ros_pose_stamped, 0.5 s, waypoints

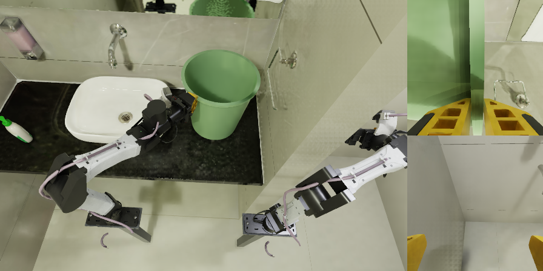R 279 -580 305, 84 3 -54, 3 -100 -2, 94. L 366 9 321, 77 -64 -6, 5 -3 100, 10. Camera -172 -35 995, 50 0 -87, 5 -100 2
right_pose: {position: {x: 0.2788, y: -0.5798, z: 0.3050}, orientation: {x: -0.879, y: -0.007, z: -0.477, w: 0.015}}
right_gripper: {position: 0.0940}
left_pose: {position: {x: 0.3662, y: 0.0089, z: 0.3210}, orientation: {x: 0.659, y: 0.312, z: 0.289, w: 0.621}}
left_gripper: {position: 0.0099}

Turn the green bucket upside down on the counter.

right_pose: {position: {x: 0.2788, y: -0.5799, z: 0.3054}, orientation: {x: -0.878, y: -0.007, z: -0.478, w: 0.014}}
left_pose: {position: {x: 0.3228, y: 0.0584, z: 0.3868}, orientation: {x: 0.560, y: 0.267, z: 0.389, w: 0.681}}
left_gripper: {position: 0.0000}
